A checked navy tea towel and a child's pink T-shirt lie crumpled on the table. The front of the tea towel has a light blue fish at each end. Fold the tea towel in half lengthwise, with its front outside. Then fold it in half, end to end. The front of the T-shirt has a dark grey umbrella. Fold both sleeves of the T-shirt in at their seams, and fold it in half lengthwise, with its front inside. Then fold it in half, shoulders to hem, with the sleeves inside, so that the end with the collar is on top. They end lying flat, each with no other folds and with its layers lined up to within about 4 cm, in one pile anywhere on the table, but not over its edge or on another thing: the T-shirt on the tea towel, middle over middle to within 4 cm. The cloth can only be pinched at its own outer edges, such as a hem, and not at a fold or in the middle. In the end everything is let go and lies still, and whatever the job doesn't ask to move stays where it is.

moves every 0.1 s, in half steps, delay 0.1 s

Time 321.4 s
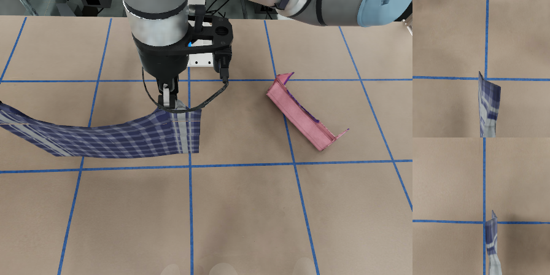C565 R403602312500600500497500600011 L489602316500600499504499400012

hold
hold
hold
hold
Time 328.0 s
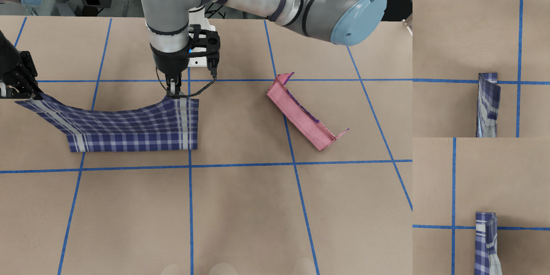C565 R402626333499600500495500600011 L488626337500600500504500400012

R504410365 L505408363
R506414366 L504414365
R505430375 L504428374
R505444384 L506442382
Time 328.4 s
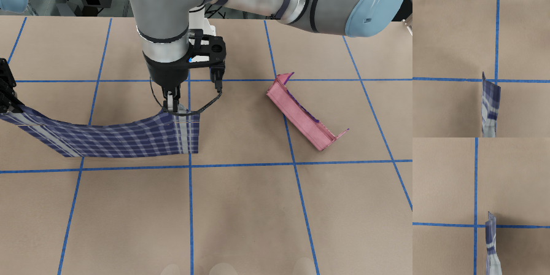C565 R403615317499600500495500600011 L489615321500600500504500400012

R504462393 L504460393
R503474402 L504472400
R502492415 L504490416
R501506428 L504506428
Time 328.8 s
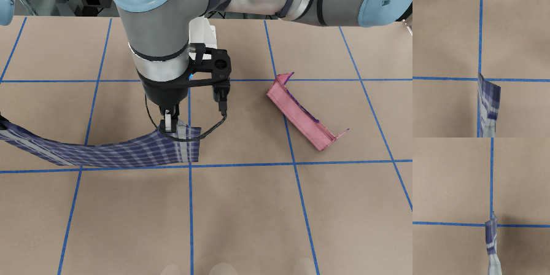C565 R403610304499600500496500600011 L489610308500600500504500400012

R501530452 L502530450
R501550471 L500548469
R501564491 L499560490
R500574507 L499568506
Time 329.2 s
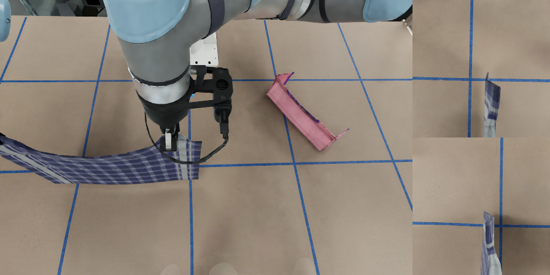C565 R403612298499600500496500600011 L490613301500600500504500400012

R498572527 L500572528
R498564543 L500566542
R497556559 L497556559
R498548569 L498548569
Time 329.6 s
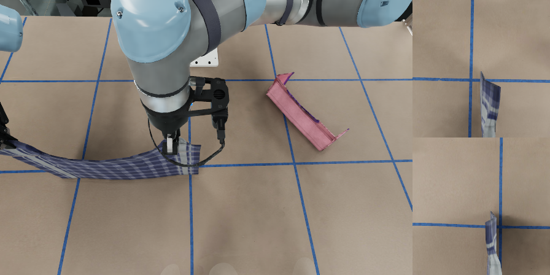C565 R403621300499600500496500600011 L489621304500600500504500400012

R497544575 L498544576
R496542580 L498542581
R497540582 L497540582
R496540584 L498540585
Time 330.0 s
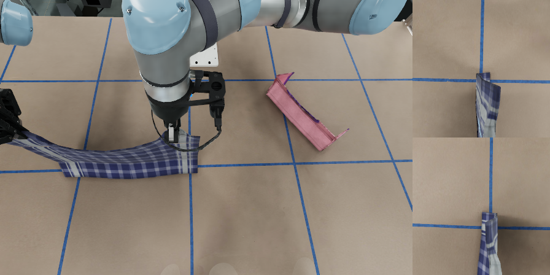C565 R403626309499600500496500600011 L489626312500600500504500400012

R496542588 L498542588
R496542591 L496542591
R495544593 L497544594
R496544596 L496544596
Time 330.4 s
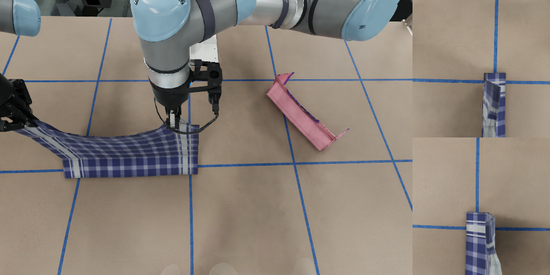C565 R402631319499600500496500600011 L489631322500600500504500400012

R496544596 L498544597
R496544596 L498546597
R498544597 L498546597
R497546598 L497546598
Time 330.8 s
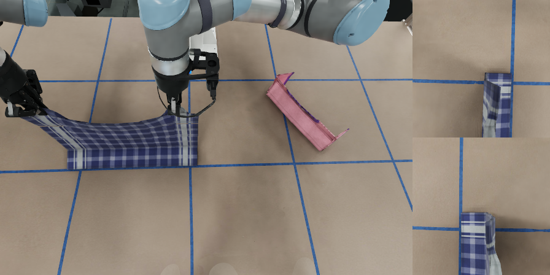C565 R402636330499600500496500600011 L488636334500600500504500400012

R497550598 L497550598
R496554600 L497554601
R496560600 L497560601
R496566603 L498566604
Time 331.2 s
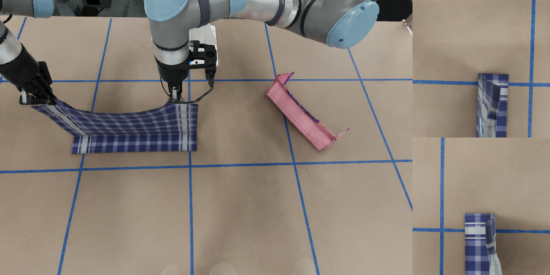C565 R401642342499600500496500600011 L488642346500600500504500400012

R495570605 L497572606
R495574605 L495574605
R496574603 L496574603
R496572600 L496572600
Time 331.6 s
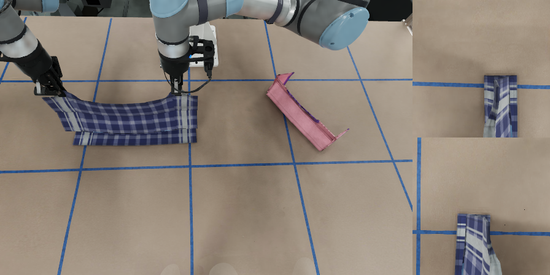C565 R401650354499600500496500600011 L487650358500600500504500400012

R496560584 L496562584
R498548569 L498550569
R498532546 L498534546
R500520528 L500520528
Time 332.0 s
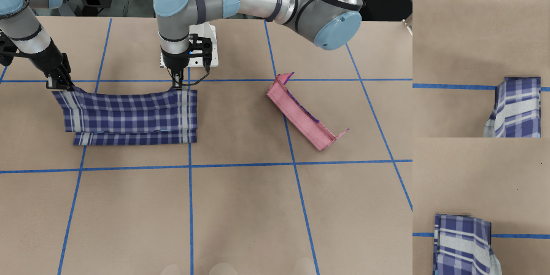C565 R400658365499600500496500600011 L487658368500600500504500400012

R500510516 L500510516
R500506507 L500506507
R501502503 L500502504
hold
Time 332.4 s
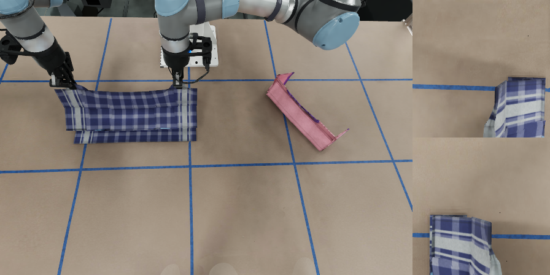C565 R400660368499600500496500600011 L487660371500600500504500400012

hold
hold
hold
hold
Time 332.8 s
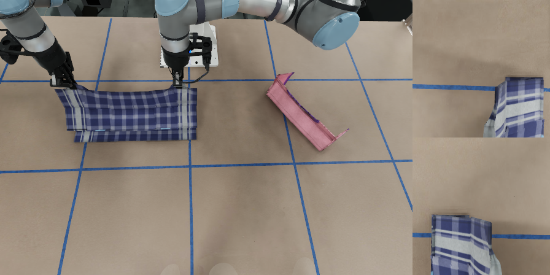C565 R401660368499600500496500600011 L487660371500600500504500400012

hold
hold
hold
hold
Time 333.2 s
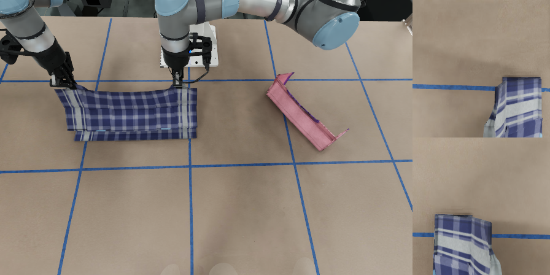C565 R401659367499600500496500600011 L487660371500600500504500400012

hold
hold
hold
hold
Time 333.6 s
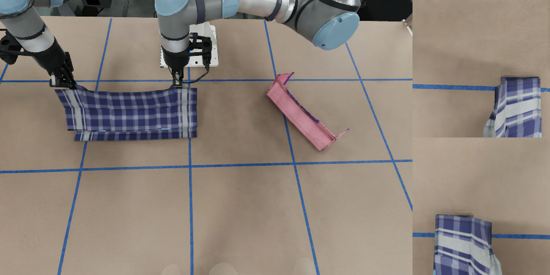C565 R400660367499600500496500600011 L487660371500600500504500400012

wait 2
R499494502 L500492500
R500486500 L500486500
R500466500 L499466497
R500446500 L499446497
R501426498 L498426496
R502412497 L497412498
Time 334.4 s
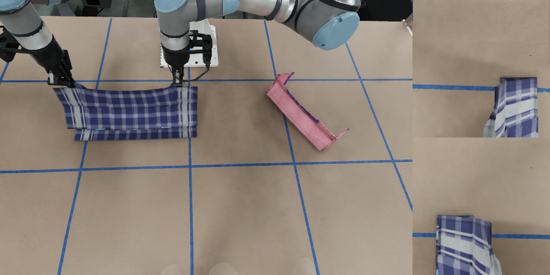C565 R400657367499600500496500600011 L487657371500600500504500400012

R502408497499500497490 L497408498
R502406497 L498408499
R501420498 L498422499
R501436498 L498436499
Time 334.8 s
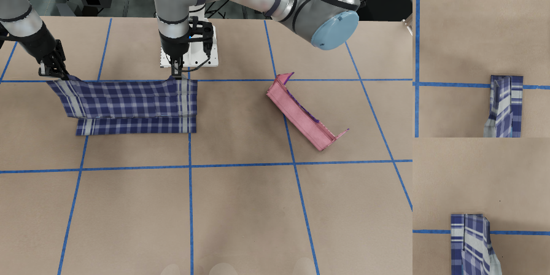C565 R400646367499600500496500600011 L487647371500600500504500400012

R500456500 L498458499
R500472500 L498472499
R502484501 L498484499
R503490499 L498490499
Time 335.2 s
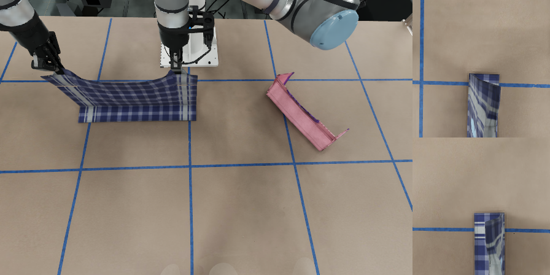C565 R400640367500600500496500600011 L487641371500600500504500400012

R503494499 L498494499
R501496498 L498496499
hold
hold
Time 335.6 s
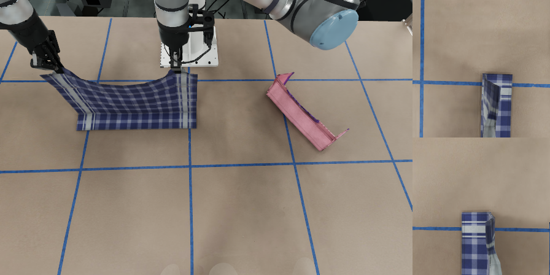C565 R401639367500600500496500600011 L487640371500600500504500400012

hold
hold
hold
hold
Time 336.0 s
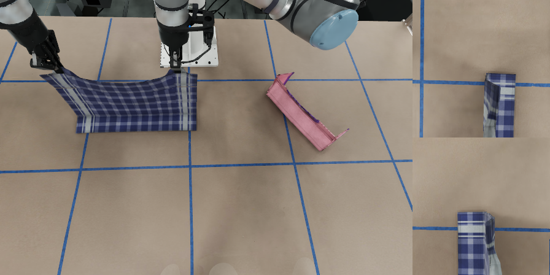C565 R400639367500600500496500600011 L487640371500600500504500400012

hold
hold
hold
hold
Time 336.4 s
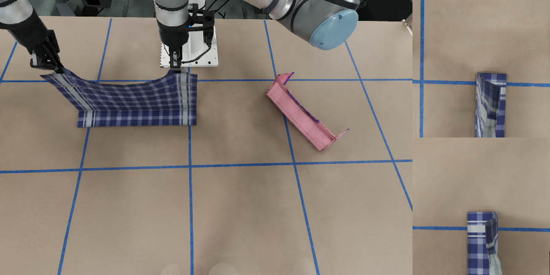C565 R401639367500600500496500600011 L487640371500600500504500400012

hold
hold
hold
hold
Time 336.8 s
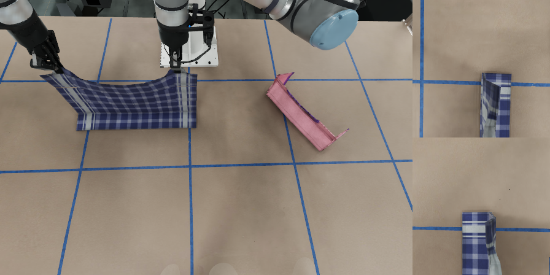C565 R400639367500600500496500600011 L487640371500600500504500400012

hold
hold
hold
hold
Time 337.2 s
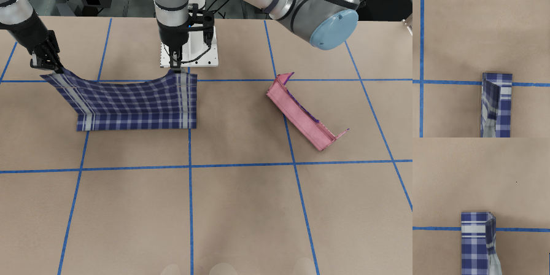C565 R400639367500600500496500600011 L487640371500600500504500400012

hold
hold
hold
hold
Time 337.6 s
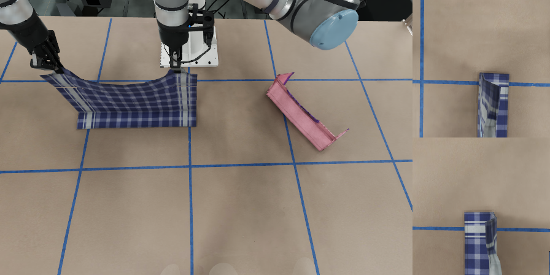C565 R400640367500600500496500600011 L487640371500600500504500400012

hold
hold
hold
hold
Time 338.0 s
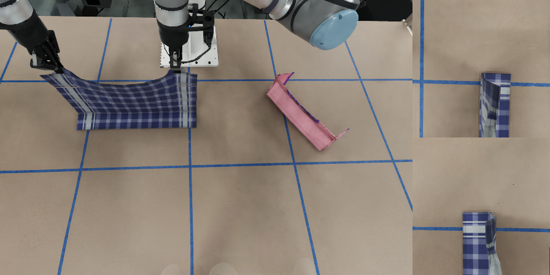C565 R400640367500600500496500600011 L487640371500600500504500400012

hold
hold
hold
hold
hold
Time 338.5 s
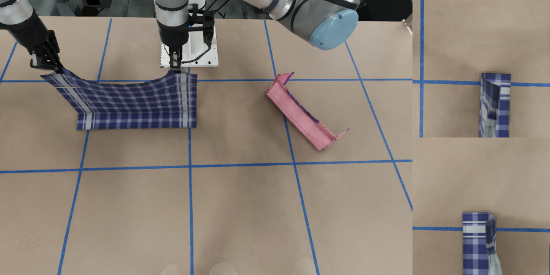C565 R400640367500600500496500600011 L487640371500600500504500400012

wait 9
R501504503 L501504503
R500508504 L500506504
R501516510 L499514509498498499490
R500524516 L499522513
R499534521 L499530518
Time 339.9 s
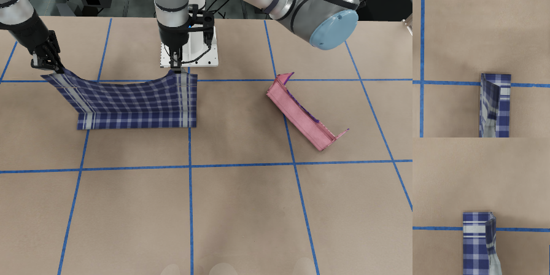C565 R401640367500600500496500600011 L487641371500600500504500400012

R498540522 L499534521
R497542524 L498536522
R497542524 L498536522
R498536520 L499530518
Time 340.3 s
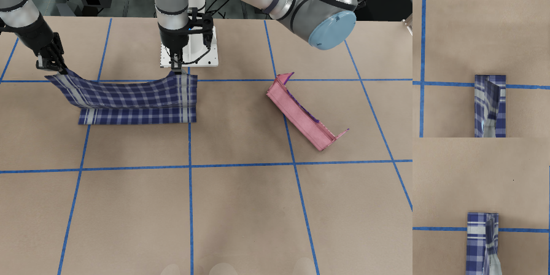C565 R401644370500600500496500600011 L487645374500600500505500400012

R497530517 L498524515
R498520511 L498514511
R498514508 L499508506
R498508503 L498504503
